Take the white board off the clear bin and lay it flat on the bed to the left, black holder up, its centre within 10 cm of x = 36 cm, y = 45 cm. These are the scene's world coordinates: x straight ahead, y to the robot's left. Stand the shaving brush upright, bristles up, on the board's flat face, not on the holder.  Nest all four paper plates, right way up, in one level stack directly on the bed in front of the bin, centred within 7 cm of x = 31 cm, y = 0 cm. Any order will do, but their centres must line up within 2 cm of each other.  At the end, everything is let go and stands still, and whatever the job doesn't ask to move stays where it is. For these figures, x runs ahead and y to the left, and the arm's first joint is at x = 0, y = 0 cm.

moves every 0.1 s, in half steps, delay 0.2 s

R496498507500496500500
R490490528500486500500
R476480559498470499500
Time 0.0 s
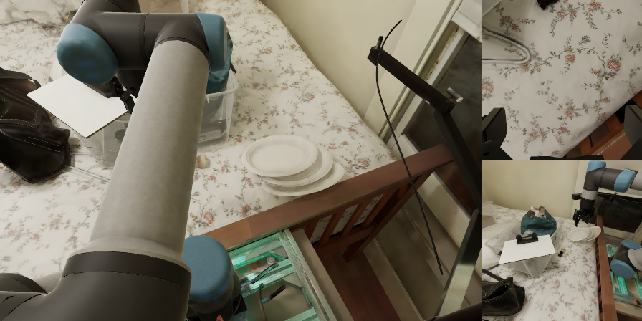C554 R446626374498600501594502465085

R458470598497450501500
R435466637497432501500
R410472672495414502500
R382484700495402502500
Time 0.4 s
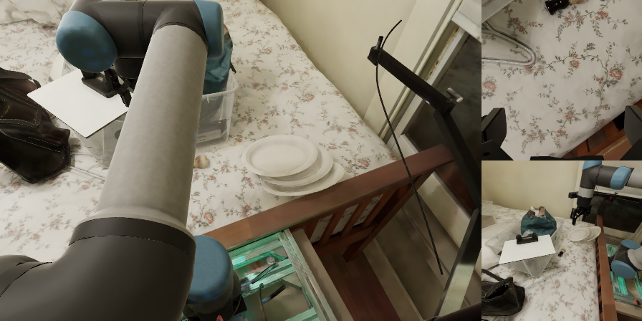C554 R443624380498600500597502475085

R354504717495392502500
R380512669496414503500
R362532672496412503500
R347552666496410503500
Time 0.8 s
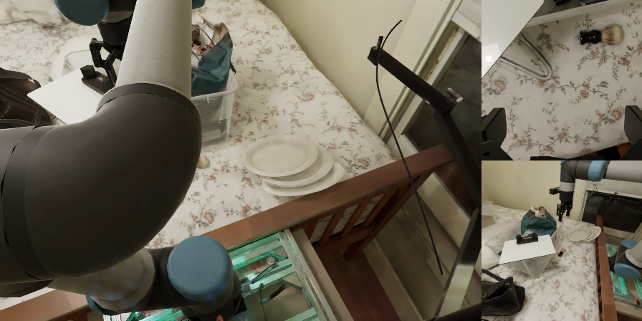C554 R431621403498600498599502513085

R328574669495404502500
R359564631495424502500
R355576618495426502500
R361580601496434503500
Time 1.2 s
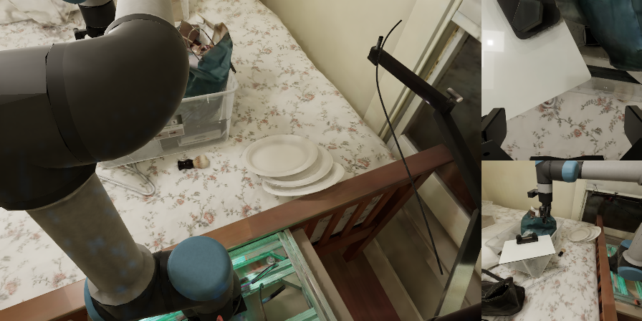C554 R414625423498600495587504548085

R370580585496440503500
R393570566496452503500
R426552542497466501500
R454534523497480501500
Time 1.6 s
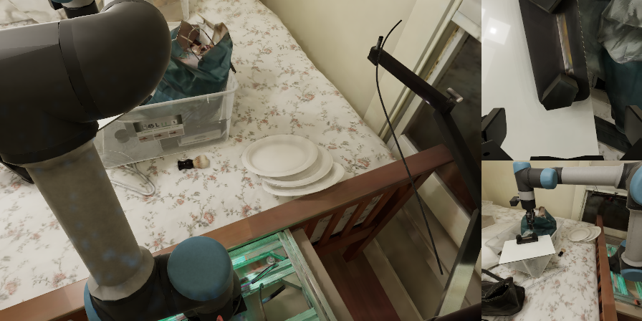C554 R398634436499600494570505571085

R476520512497488501500
R486512504
R493508501
R496506500
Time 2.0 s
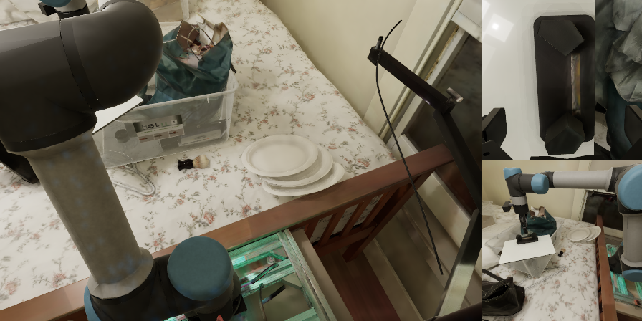C554 R391638440499600493562506578085

R498506499
R498504499
hold
hold
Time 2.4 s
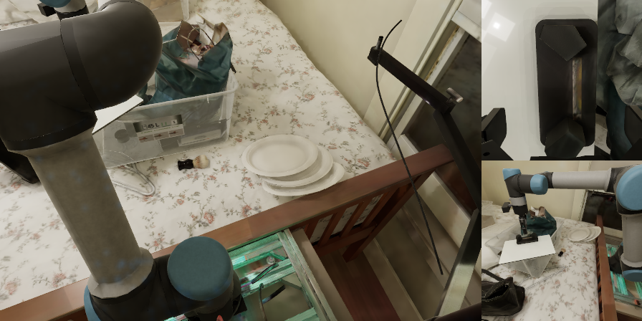C554 R390639441499600492561507579085

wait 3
R502510501
R500520500
R499530502
R499538502
R499542502
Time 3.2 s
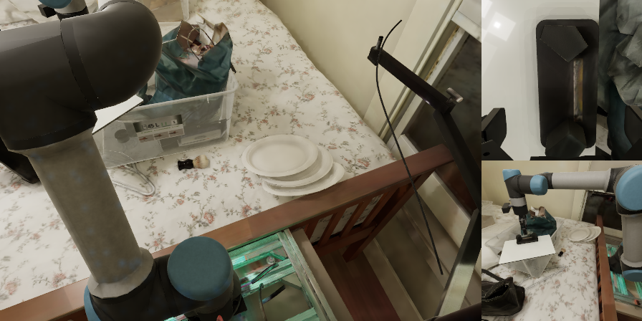C554 R390640441499600492561507579085

R499544502
R499546502
R499546502
R500548500
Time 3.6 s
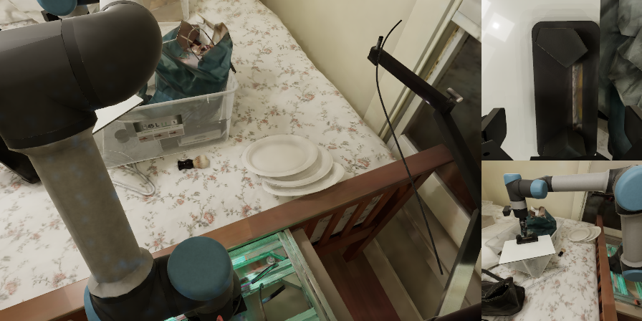C554 R390644441499600492561507579085

R501548498
R499546497
R499546497
R500542496
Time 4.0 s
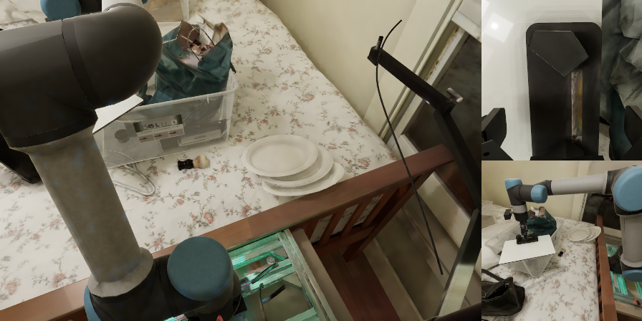C554 R390649441499600492561507579085

R500538496
R500532496
R499528497
R501522498
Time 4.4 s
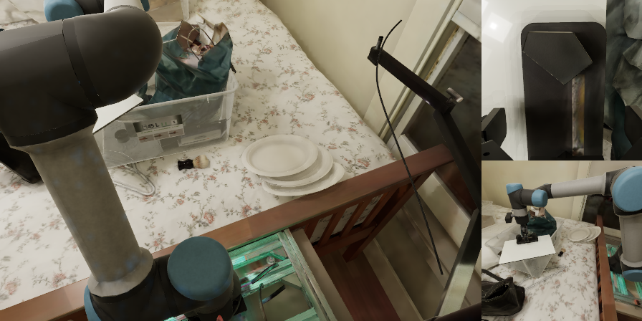C554 R390654441499600492561507579085

R501516498
R501510498500500500460
R501508498500500500460
R501506498500500500460
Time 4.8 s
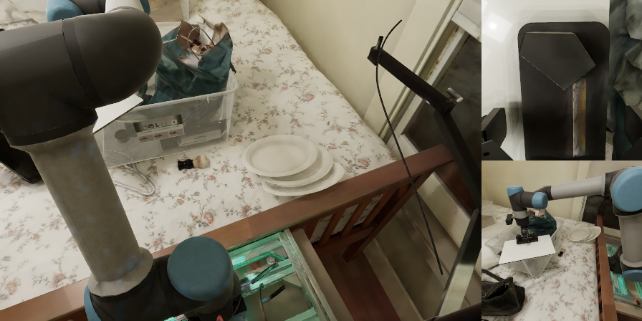C554 R390656441499600492561507579085

R501504498
R501504498500500500460
R500502500500500500460
R500502500500500500460
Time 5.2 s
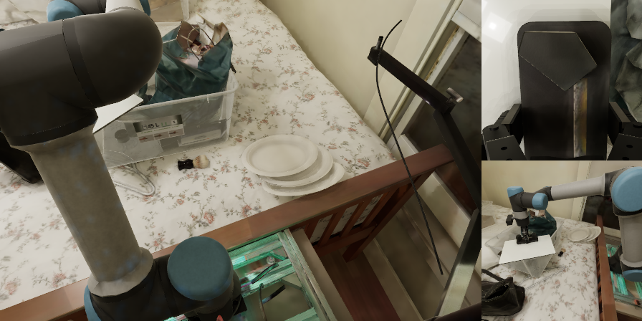C554 R390656441499600492561507579058

R501502498500500500460
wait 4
R501492498
R501482498
R501472498
R501462498
R500454500
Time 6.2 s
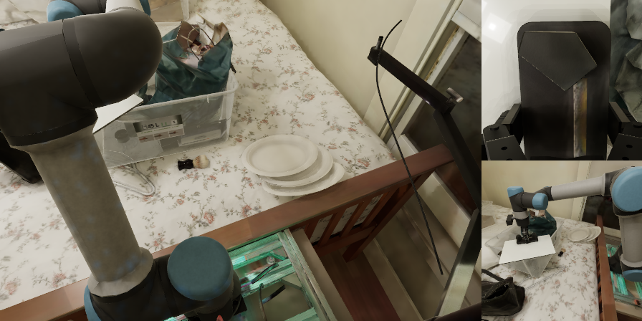C554 R390656440499600492561507579058

R499448502
R501444503
R501442503
R501450503
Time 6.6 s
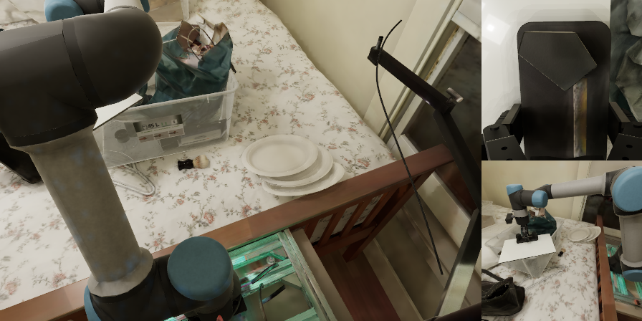C554 R390653440499600491561507579058

R499460502
R499470502
R501476503
R501478503
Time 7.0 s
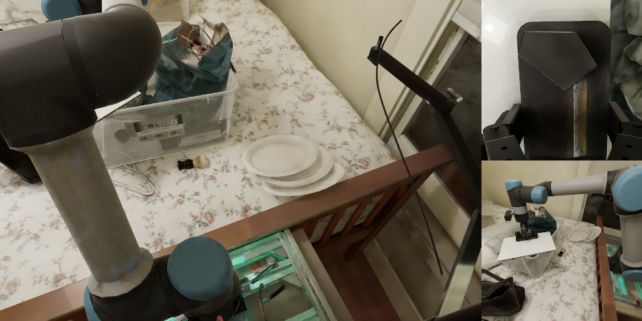C554 R390650440499600491561508579058

R501480503
R499482502
R499486502
R499492502
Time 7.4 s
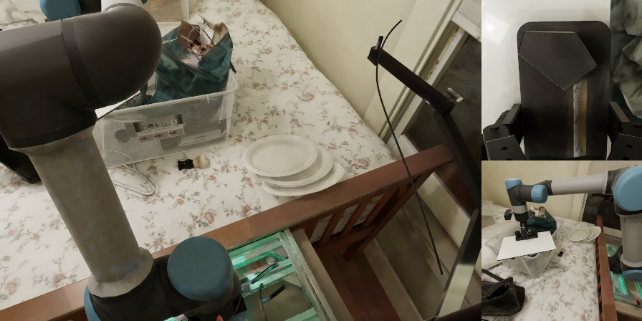C554 R390648440499600492561507579058

hold
hold
hold
R500504500
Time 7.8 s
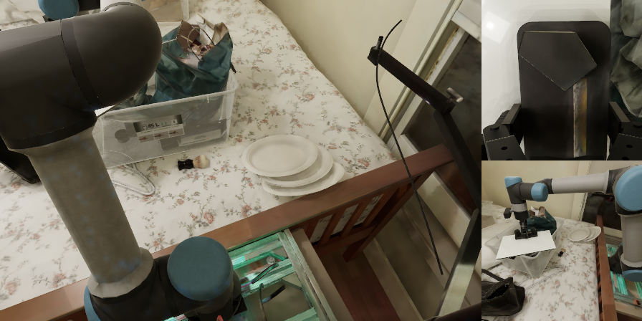C554 R390646441499600492561507579058

R501504498
R501504498
R500504500
R500504500
R500504500
R500504500
R500502487500496500490
R497498449500482500490
R498492393501462503490
R497486329503440504490
R504488272503420506490
R513498229503406506490
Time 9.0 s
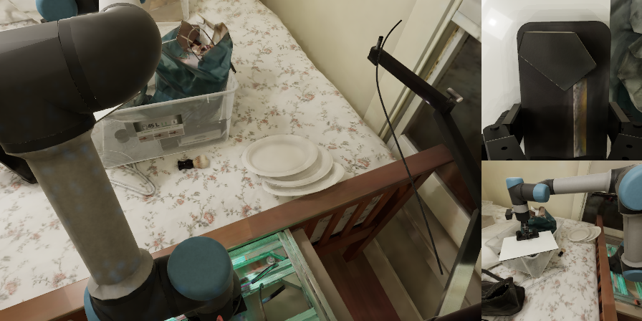C554 R390646435499600492556507583058

R514502279504424505490
R525514271504422505490
R532526280503426504490
R535532290503428504490
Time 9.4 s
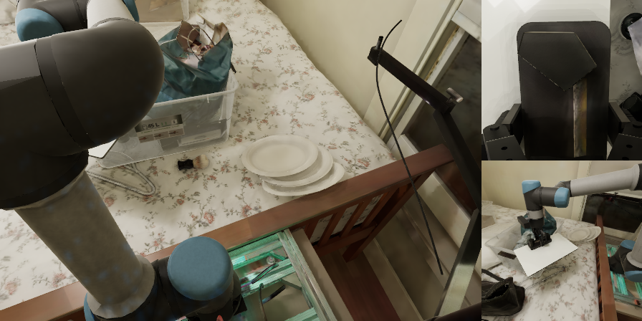C554 R391646407500600493525507597058

R533530325503440504490
R525524380501458503490
R516514427501476503490
R509508462502488501490
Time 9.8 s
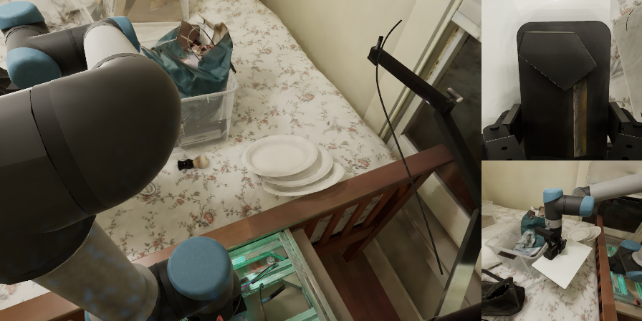C554 R394649383500600494496506600058

R503502481502494501490
R500500491
hold
hold
